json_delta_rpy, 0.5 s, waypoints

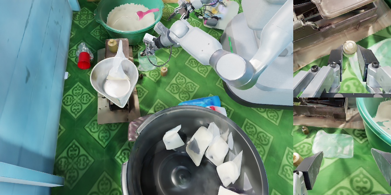R 381 -164 227, 73 24 -64, 31 -95 0, 72. L 538 40 179, 61 -19 -77, -29 -96 0, 19. Camera 483 774 1015, 2 -47 -88, -100 -5 1

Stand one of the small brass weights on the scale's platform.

{"right": {"position": {"x": 0.1, "y": 0.0, "z": 0.1}, "rotation": {"roll": 0.0, "pitch": 0.1, "yaw": 0.0}}, "left": {"position": {"x": 59.1, "y": -43.7, "z": 24.8}, "rotation": {"roll": -0.1, "pitch": -0.3, "yaw": -2.7}, "grip": 0.08}}
